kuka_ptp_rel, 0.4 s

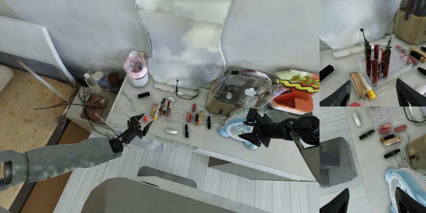R joints 8 -52 15 119 4 -40 63, 399 -215 306, 13 49 -86, 96 -27 -1, 59. L joints -3 56 -60 -96 36 -31 -21, 389 207 147, 87 -44 -21, -45 -89 0, 59. Torso joints -67. Base. Head 15 66. Camera 142 72 931, 39 10 -92, 26 -96 0

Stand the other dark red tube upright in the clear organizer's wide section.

R: PTP_REL {A1 -10.62, A2 -4.51, A3 7.64, A4 -4.07, A5 5.48, A6 -1.90, A7 7.71}
R: GRIP(60.4)
L: GRIP(60.4)
